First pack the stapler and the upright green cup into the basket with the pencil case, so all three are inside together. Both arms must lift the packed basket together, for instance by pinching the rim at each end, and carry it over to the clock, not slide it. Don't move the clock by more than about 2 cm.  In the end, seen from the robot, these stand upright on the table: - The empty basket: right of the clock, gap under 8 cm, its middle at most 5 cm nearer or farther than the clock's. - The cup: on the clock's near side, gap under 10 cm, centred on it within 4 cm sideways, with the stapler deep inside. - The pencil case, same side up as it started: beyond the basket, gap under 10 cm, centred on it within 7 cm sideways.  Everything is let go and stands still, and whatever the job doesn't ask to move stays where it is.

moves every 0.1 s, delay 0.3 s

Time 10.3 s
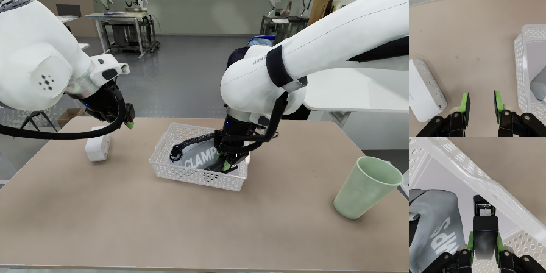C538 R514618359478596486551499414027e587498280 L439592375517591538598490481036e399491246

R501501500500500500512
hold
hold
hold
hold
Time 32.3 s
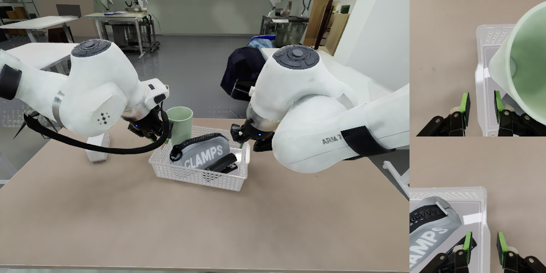C538 R535607371499591541598510481036e594491261 L464607376517591537598490481036e407493264

R500508500 L500508500
R500504500 L500505499
R500501499500500500464 L500501499500500500464
R500500500500500500464 L500499500500500500464
R501500500500500500467 L500499500500500500466
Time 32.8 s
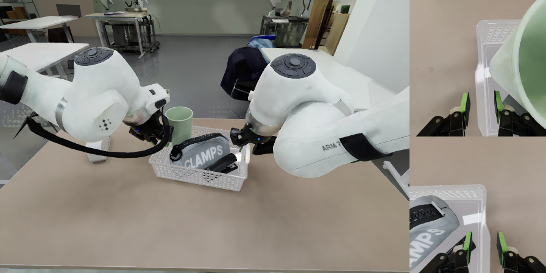C538 R535611370499591542598510481036e593492263 L464611376517591537598490481036e408493266

R501500500500500500476 L500499499500500500476
R500500500500500500485 L500500499500500500486
R501500499500500500489 L499500499500500500488
R501500499500500500489 L499500499500500500488
R501488500500500500489 L499488499500500500488
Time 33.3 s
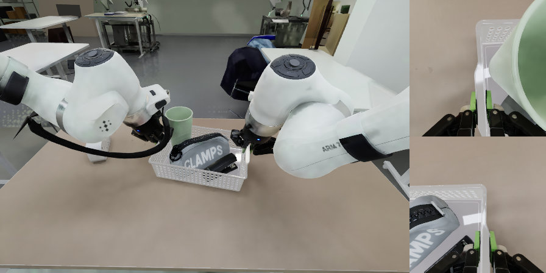C538 R535611371499591542598510481011e593492263 L465611376517591538598490481012e408493265

R501476500 L499476499
R497458504500498500490 L495458497500497500490
R493451507500495500490 L491452495500494500490
R481467511499495500490 L479466497500494500490
R471485511499496500490 L470484502500496500490
R465496513499497500490 L464497505500497500490
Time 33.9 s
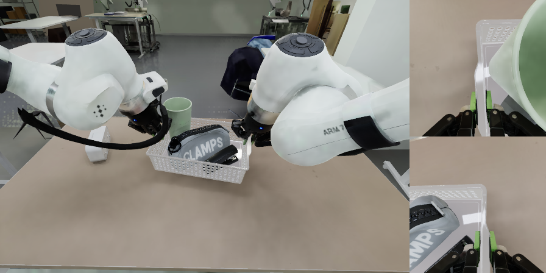C538 R534596372497591542598510485011e594491259 L463597375516591539598489485012e405492258

R466495514500497500490 L465496506501497500490
R467494512500497499490 L466495504500497500490
R466499511500497499490 L465499503500497500490
R479500509 L478500503
R480502509500499500490 L480502503501498499490
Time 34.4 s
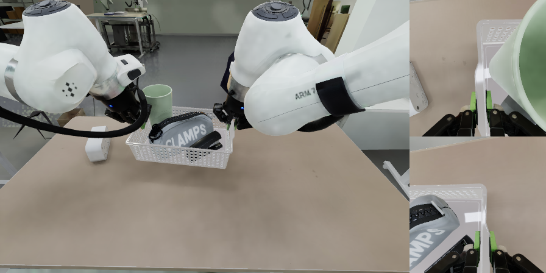C538 R517592377494591541599511491011e591493265 L447592376513591539599490492012e402491249

R476504510500498500490 L476505503500498499490
R465507514500497500490 L464507504500497500490
R475516513500496500490 L474516501501496500490
R489521509501497499490 L489522499501497500490
R496524507501497499490 L496524498501497500490
